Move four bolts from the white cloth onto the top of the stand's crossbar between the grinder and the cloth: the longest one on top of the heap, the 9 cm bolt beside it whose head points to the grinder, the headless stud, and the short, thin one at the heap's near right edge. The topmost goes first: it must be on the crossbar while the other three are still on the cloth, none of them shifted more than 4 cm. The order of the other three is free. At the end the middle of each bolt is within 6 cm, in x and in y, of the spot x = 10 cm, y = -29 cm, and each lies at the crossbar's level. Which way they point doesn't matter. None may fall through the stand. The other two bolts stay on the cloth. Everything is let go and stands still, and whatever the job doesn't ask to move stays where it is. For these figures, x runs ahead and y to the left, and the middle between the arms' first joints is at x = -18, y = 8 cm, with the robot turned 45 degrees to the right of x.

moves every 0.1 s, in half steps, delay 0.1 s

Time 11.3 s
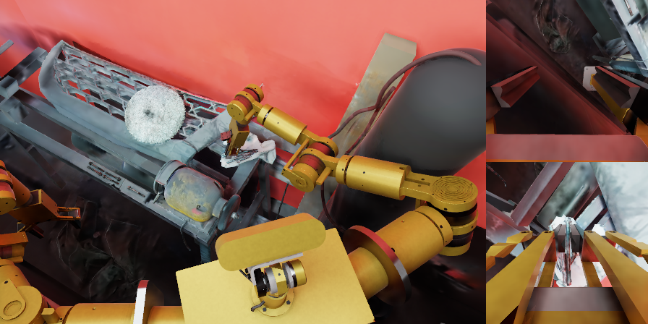C560 R485810439477597505484492598007e553719384 L367770347500600502596500527092e335724315

R500454500
R502444490e504510502
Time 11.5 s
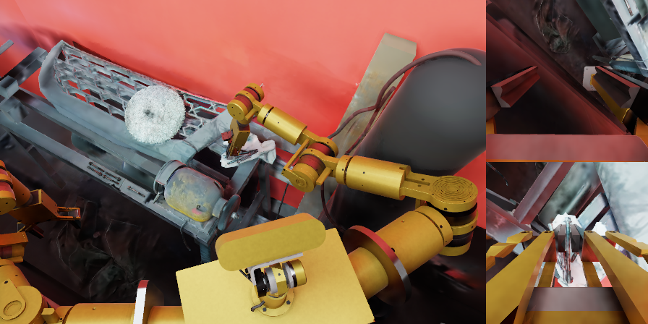C560 R487807438478598503484493598007e553719384 L367770347500600502596500527092e335724315

R505442482e506528497
R503470492
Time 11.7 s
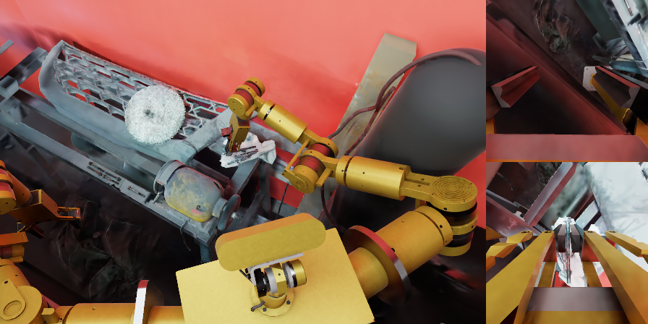C560 R486800435478597504484492598007e553720384 L367770347500600502596500527092e335724315

R501494499
R500500500
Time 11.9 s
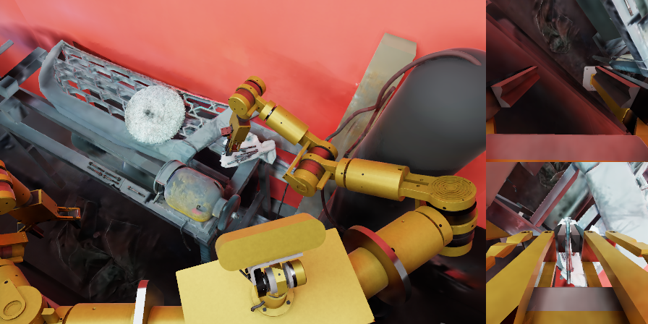C560 R486799435477597504484492598007e553722384 L367770347500600502596500527092e335724315

hold
hold
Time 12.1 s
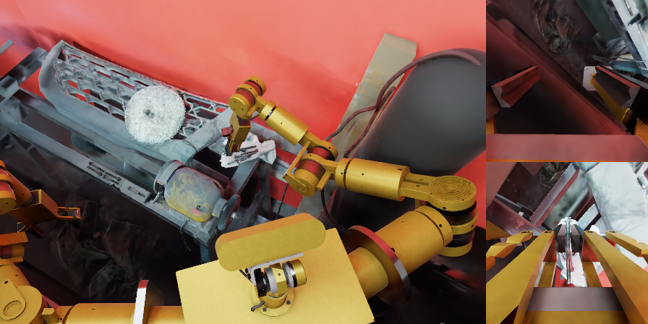C560 R486799435477597504484493598007e553722384 L367770347500600502596500527092e335724315

R502502490497504500493e503506500
R504512460492512500493e504526493
R505522427484518498493e509550483
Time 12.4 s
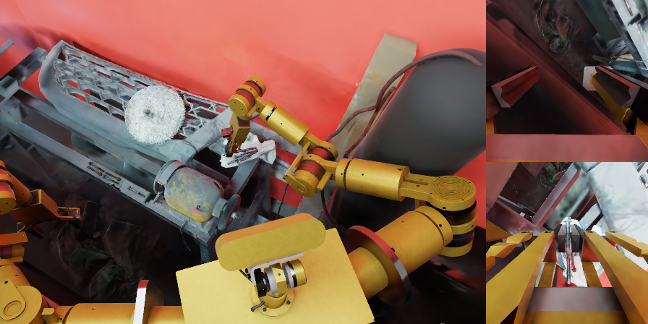C560 R487800432478597502488495599007e554724383 L367770347500600502596500527092e335724315

R507530403480520497493e510558479
R508528404485516495493e512556478
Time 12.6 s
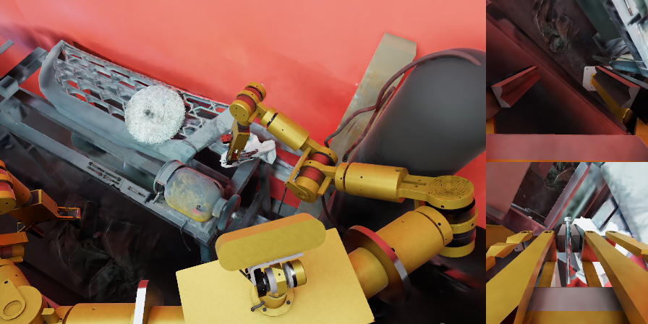C560 R487803419479598496498504600007e555731381 L367770347500600502596500527092e335724315

R506520431492508497493e510542482
R505510470e506520492
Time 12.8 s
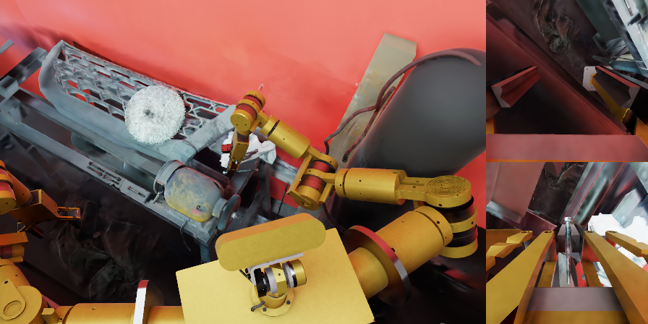C560 R488804413480598494500507600007e555734379 L367770347500600502596500527092e335724315

R502506493
R500502500
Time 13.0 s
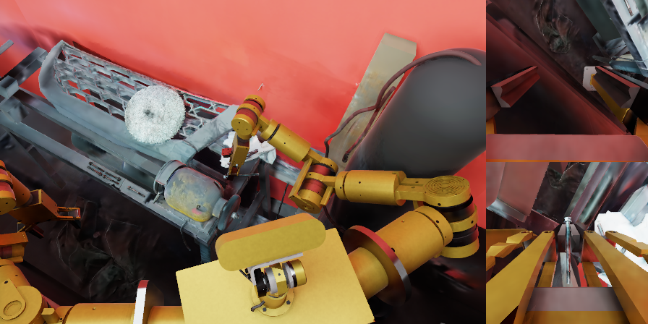C560 R488805413480598494501507600007e556735379 L367770347500600502596500527092e335724315

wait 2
R500512500e501504499
R500538500e504514493
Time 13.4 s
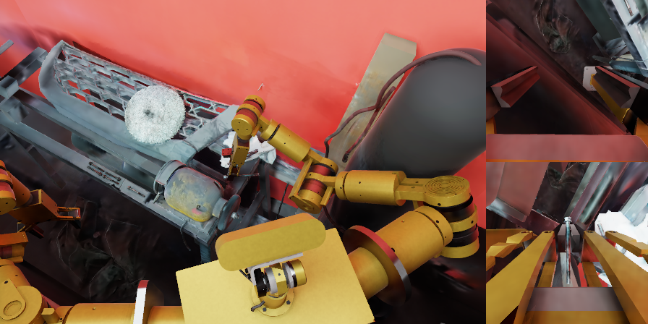C560 R488805413479598494501507600007e556736379 L367770347500600502596500527092e335724315

R501546499e504516490
R503526497e502508496
